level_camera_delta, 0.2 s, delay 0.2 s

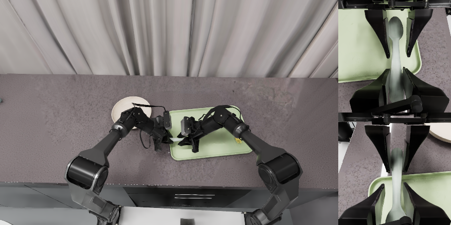R 49 800 403, -69 72 -5, -4 3 100, 29. L -1 802 405, 59 81 -1, 1 -2 -100, 21. Camera 878, 0 83 56, 100 0 0

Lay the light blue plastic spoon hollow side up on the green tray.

R500498503501501500486 L500500500500500500496
